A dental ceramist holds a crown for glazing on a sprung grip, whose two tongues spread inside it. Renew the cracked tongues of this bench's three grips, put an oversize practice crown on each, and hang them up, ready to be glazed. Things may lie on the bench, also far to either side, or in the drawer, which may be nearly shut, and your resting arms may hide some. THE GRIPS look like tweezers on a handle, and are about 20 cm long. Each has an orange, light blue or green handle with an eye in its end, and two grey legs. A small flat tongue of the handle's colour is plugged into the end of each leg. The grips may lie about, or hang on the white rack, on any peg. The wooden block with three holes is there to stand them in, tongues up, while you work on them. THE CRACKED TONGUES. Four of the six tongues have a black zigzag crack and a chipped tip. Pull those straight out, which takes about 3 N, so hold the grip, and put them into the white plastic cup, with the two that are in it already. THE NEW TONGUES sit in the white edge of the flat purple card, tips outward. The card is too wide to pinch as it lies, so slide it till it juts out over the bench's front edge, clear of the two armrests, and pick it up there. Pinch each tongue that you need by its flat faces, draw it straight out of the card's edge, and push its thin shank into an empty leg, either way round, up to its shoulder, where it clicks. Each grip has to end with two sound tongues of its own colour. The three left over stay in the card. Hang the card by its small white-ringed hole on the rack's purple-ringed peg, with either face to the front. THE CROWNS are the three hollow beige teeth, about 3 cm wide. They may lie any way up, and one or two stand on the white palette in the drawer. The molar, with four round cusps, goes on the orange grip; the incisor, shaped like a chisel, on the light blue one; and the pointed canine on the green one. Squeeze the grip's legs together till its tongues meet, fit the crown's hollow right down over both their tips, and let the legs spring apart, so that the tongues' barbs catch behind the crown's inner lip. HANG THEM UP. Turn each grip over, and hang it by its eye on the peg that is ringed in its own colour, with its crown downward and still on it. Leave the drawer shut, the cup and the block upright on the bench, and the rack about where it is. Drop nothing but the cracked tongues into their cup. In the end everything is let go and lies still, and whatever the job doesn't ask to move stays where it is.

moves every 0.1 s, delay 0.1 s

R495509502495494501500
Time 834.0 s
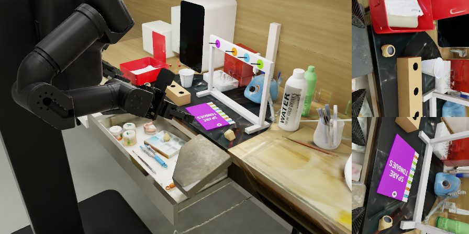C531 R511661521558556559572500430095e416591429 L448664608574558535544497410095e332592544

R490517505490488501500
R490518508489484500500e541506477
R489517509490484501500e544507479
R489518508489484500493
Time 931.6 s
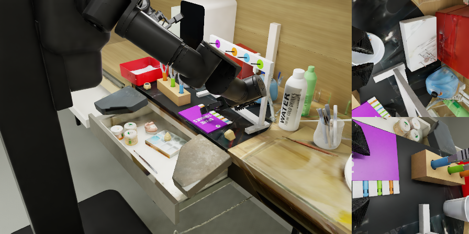C531 R529681560443564552576515563070e517593474 L513653629560573469507456411016e399588635

R489502493499492501500
R493502496499496500500
R494502496500496500500
R493501494500495500500
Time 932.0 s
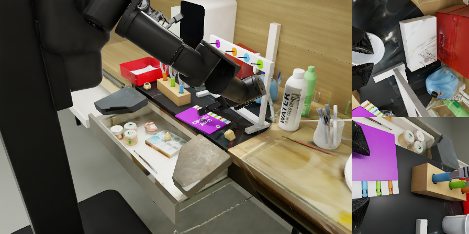C531 R526681559439563548570516570071e516593477 L513653629560573469507456411016e399588635

R492502494499494500500
R492502494499494500500
R493501495500495500500
R494501496500496500500
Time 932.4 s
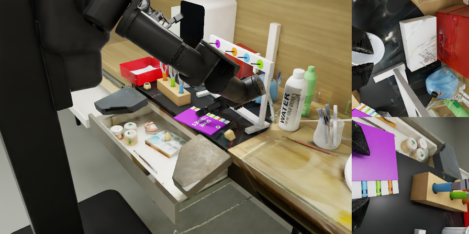C531 R523681557436563543565516575071e516594478 L513653629560573469507456411016e399588635

R497501498
R498501499
hold
hold
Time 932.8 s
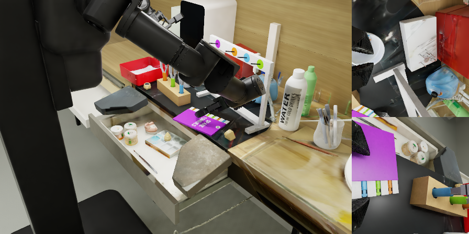C531 R523681556435563541563516576071e517593477 L513653629560573469507456411016e399588635

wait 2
R502492502
R504482505
R504479504502500499500
R502483501503500498500
R495492492505501495500
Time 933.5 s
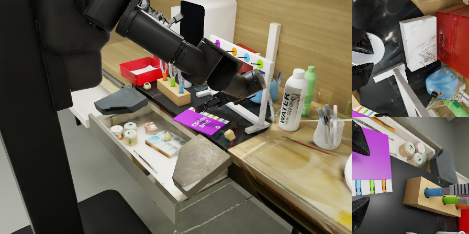C531 R522675557436564543563512576071e518590470 L513653629560573469507456411016e399588635

R489496487509502492500
R484499479511502490500
R483499477511503488500
R484496480511504487491
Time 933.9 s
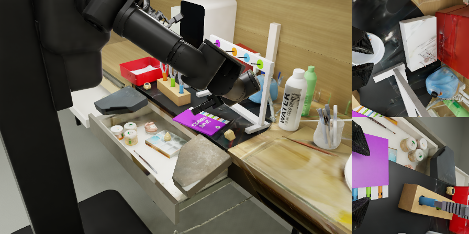C531 R517674552449565556566489574070e516585454 L513653629560573469507456411016e399588635

R486495482511504486491
R487494484511505486487
R487494484511505486491
R487494485510505486489
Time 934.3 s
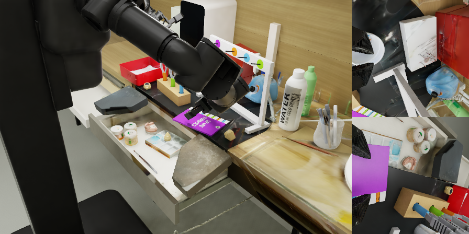C531 R514672548465564568566465566058e513579440 L513653629560573469507456411016e399588635

R487494487510505486493
R488495488510505486490
R488497488510505486493
R488498489510505486490
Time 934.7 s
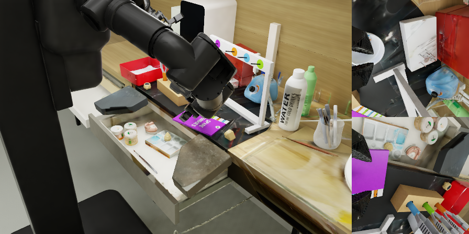C531 R510669544485557580560441554048e508574431 L513653629560573469507456411016e399588635

R488498490509505486493
R488500490509505486491
R487501491510505486494
R486504492509506487491
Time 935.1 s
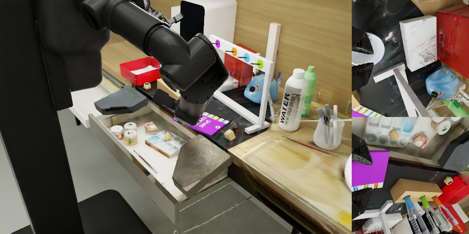C531 R507668541503545589547421539038e505573427 L513653629560573469507456411016e399588635

R486505494509506487493
R485507495509506487491
R485510495509506486493
R485513495509506486495
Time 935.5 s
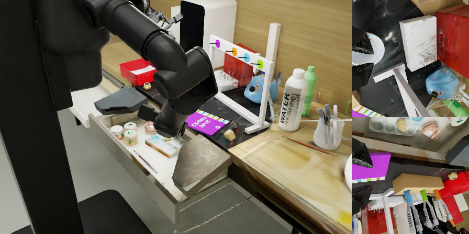C531 R504669539520530593531408523029e500581428 L513653629560573469507456411016e399588635

R485515496509507487500
R487517497508507487500e474539510
R487517498507506489500e473537510
R491514498505506492500
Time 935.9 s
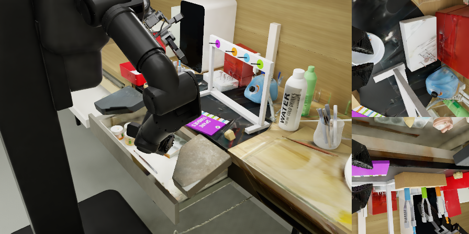C531 R500674537533513594513401509027e493594431 L513653629560573469507456411016e399588635

R493512499503504494500
R497509500503503495500
R499508500503503495500
R498507501503503495500
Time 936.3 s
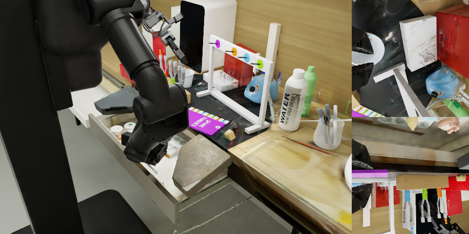C531 R498679537538505592505400503027e486602435 L513653629560573469507456411016e399588635

R498507501503503496500
R498507500503503496500
R500506500502503497500
R500504500
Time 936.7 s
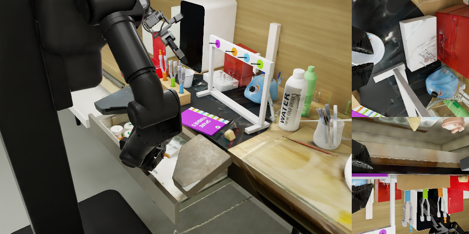C531 R497681537541500591500400500027e483606437 L513653629560573469507456411016e399588635

hold
R502500499
R503499500
R503499500
hold
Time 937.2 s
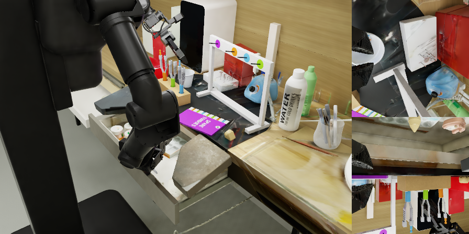C531 R497681537542500591500400500027e482607438 L513653629560573469507456411016e399588635

hold
hold
R505500509
R509499517
R511498521
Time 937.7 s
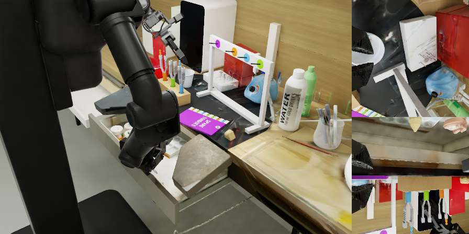C531 R498681540542500591500400500027e482608439 L513653629560573469507456411016e399588635

R506498513
R504499510
R504501510
R505500511
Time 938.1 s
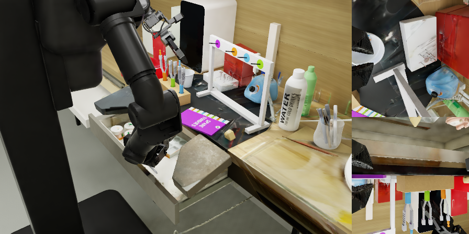C531 R501681544542500591500400500027e483609441 L513653629560573469507456411016e399588635

R504500510
R504500509
R504500508
R504500508
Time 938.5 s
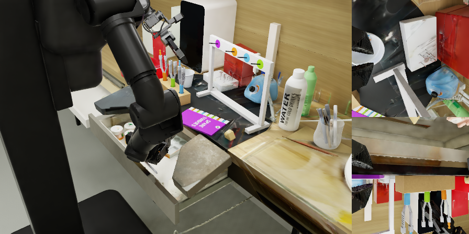C531 R502681547542500591500400500027e484610443 L513653629560573469507456411016e399588635

R503500507
R502500505500500500474
R501500502500500500474
R500500501500500500482
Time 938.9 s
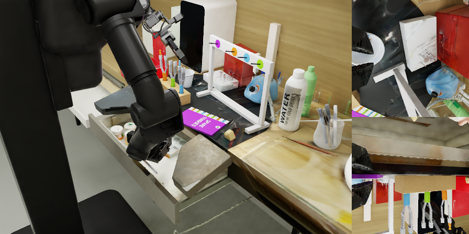C531 R503681549542500591500400500007e484610444 L513653629560573469507456411016e399588636

R500500501500500500494
R500500501500500500494
R500500501500500500494
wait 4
R498486501501500497494 L494486491498507499500
R497472501502500495494 L489472481496515498500
R491467501505499490494 L488466480497518498500
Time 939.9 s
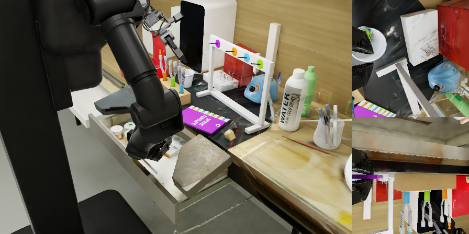C531 R502675550542497591496400498007e484610444 L511647625558571460497452412016e399586637

R488472500506499485494 L488467478497518498500
R484475500507498484494 L487468476497518498500
R484477501506498485494 L487470475497518498500
R485478501505498484494 L486472473497518499506
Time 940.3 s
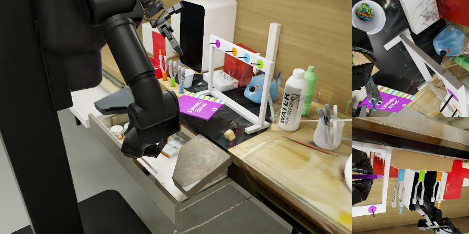C531 R498665550538480590475404490007e482611444 L506634615547566442473448419016e401579640

R484477501506497484494 L485474472498518499506
R483478502506497484494 L484476471497518498507
R484479504506497484494 L483478471496519498500
R482479507507497484494 L482483472496518499505
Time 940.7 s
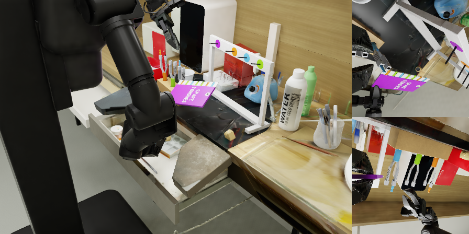C531 R491655551527463589452415479007e480613447 L498623601529561426450444434023e403573642

R482479510507497484494 L482485471496518499500
R488487507505498491494 L489492481497511499500
R488487510505499491494 L490496483497510499500
R485485513506499489494 L486496481496513500500
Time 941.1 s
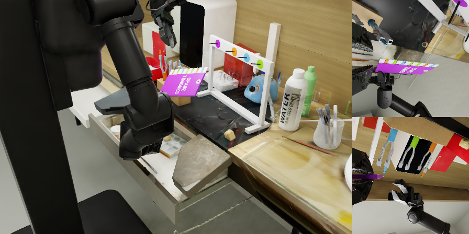C531 R487650554519455587441424474007e478616451 L493619594517557420440442446026e405571642

R485485513506498491494 L488497482498511500500
R488490511504499493494 L492499487499508499500e504505498
R490492510503500493494e491506509 L493500490499507499500e503506498
R490492510504500495494e490506509 L494500490498506500500
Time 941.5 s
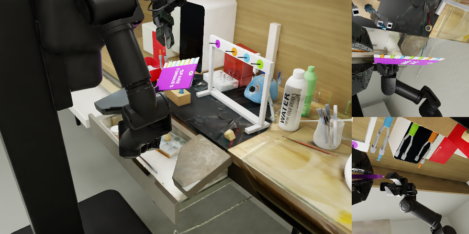C531 R481645559512447584433433468007e476618456 L489618588507555417433441456026e406572641

R494495507503500497494 L495501492499505500500
R493495505502500497494 L496502494499504500500
R494495505502500497494 L496501495499504500500
R494496505502500497494 L497500495500503500500
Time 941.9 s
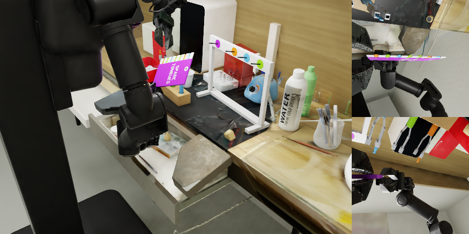C531 R479644562511445582430436467007e473620459 L488618586502553415430440461026e407573641

R494495505502499497494 L497500495500503499500
R494495505502499497494 L497500495499503499500
R496496503 L497501497
R497497501 L498502498
